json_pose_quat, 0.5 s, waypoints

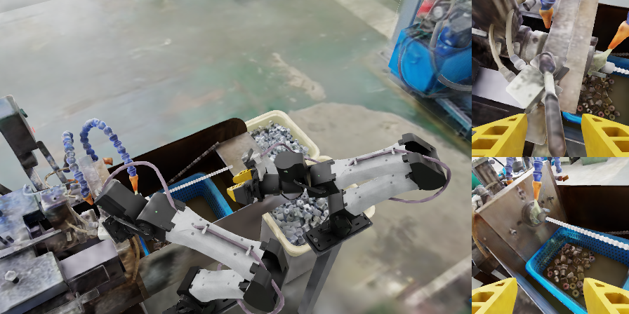R 195 22 196, 62 72 -31, 63 -70 -34, 52. L 205 331 256, 64 18 -74, 26 -97 -1, 43. Camera -367 354 1105, 55 -33 -77, -51 -86 1
{"right": {"position": [0.195, 0.022, 0.196], "rotation": [0.336, -0.784, -0.198, -0.482], "gripper": 0.052}, "left": {"position": [0.205, 0.331, 0.256], "rotation": [0.051, -0.926, -0.120, -0.354], "gripper": 0.043}}

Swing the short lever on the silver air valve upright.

{"right": {"position": [0.195, 0.023, 0.196], "gripper": 0.051}, "left": {"position": [0.207, 0.333, 0.247], "rotation": [0.049, -0.927, -0.125, -0.350]}}
